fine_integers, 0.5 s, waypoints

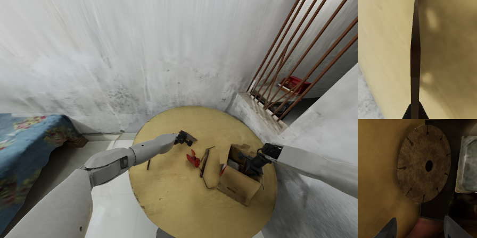R 406 -366 139, -15 32 -93, 86 -43 -29, 43. L 737 0 81, 63 -44 -63, -45 45 -77, 3. Base. Camera 156 62 817, 74 0 -67, 0 -100 0
40640,-36631,13892,-23888,-14182,-513,4335,73743,-35,8123,-10268,22799,-10155,294,0,0,0

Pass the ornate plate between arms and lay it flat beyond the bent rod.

39518,-36576,12171,-23797,-14176,-344,4380,73853,1281,6624,-10277,22619,-9976,5047,-2,1,-7
